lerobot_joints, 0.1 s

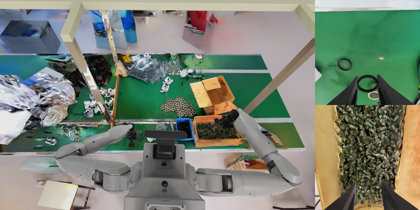R joints -13 -84 28 105 -1 -11 75, 448 -480 204, -1 13 -99, 100 8 0, 37. L joints 30 64 -66 -118 -47 -32 68, 377 220 54, 1 -7 -100, -4 100 -7, 27. Camera -108 38 1422, 51 0 -86, 3 -100 2
{"right_j1.pos": -13.4, "right_j2.pos": -84.3, "right_j3.pos": 28.2, "right_j4.pos": 105.2, "right_j5.pos": -0.6, "right_j6.pos": -10.7, "right_j7.pos": 74.9, "right_grip.pos": 41, "left_j1.pos": 30.4, "left_j2.pos": 63.6, "left_j3.pos": -65.9, "left_j4.pos": -118.1, "left_j5.pos": -46.7, "left_j6.pos": -31.8, "left_j7.pos": 67.7, "left_grip.pos": 30}

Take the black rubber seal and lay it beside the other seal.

{"right_j1.pos": -13.5, "right_j2.pos": -84.1, "right_j3.pos": 29.0, "right_j4.pos": 104.6, "right_j5.pos": 3.8, "right_j6.pos": -11.8, "right_j7.pos": 75.1, "right_grip.pos": 41, "left_j1.pos": 30.4, "left_j2.pos": 61.1, "left_j3.pos": -67.3, "left_j4.pos": -116.3, "left_j5.pos": -47.8, "left_j6.pos": -31.1, "left_j7.pos": 70.2, "left_grip.pos": 22}
